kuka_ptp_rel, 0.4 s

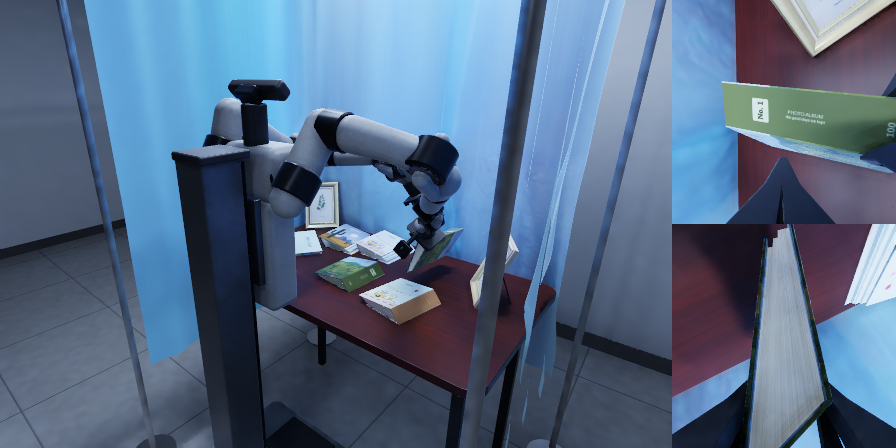R joints -53 78 -76 -116 -67 -2 -18, 441 -235 134, 64 21 -74, 18 89 41, 34. L joints -60 -1 -62 -84 8 50 -35, 496 -220 213, 31 -49 -82, -93 4 -37, 0. Camera -636 -760 626, 72 60 -34, 64 -77 0

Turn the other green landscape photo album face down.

R: PTP_REL {A1 6.70, A2 -2.43, A3 4.58, A4 9.10, A5 3.71, A6 -2.34, A7 18.29}
R: GRIP(20.3)
L: PTP_REL {A1 2.02, A2 10.47, A3 0.80, A4 -7.07, A5 2.31, A6 -3.22, A7 0.66}
